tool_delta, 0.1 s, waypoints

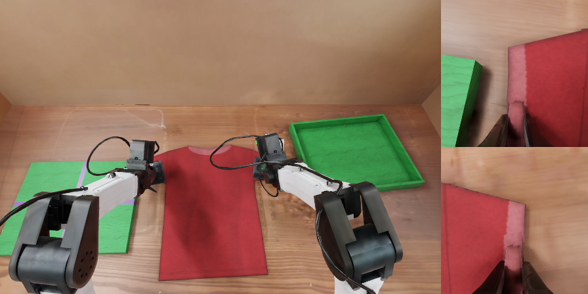R 155 763 425, 7 84 54, 99 1 -15, 11. L -226 764 407, -11 83 54, 98 0 20, 11. Camera 783, 0 83 55, 100 0 0

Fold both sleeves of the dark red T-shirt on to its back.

R502501500500500500489 L500500500499501500489
